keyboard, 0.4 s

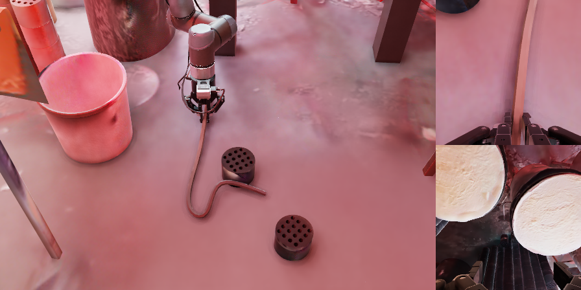R 709 46 1810, 5 89 46, -99 0 11, 88. L -68 1178 1109, 0 99 -16, -100 -1 -1, 16. Camera 1205, -2 76 64, 100 2 0

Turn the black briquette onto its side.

L> r22 z64
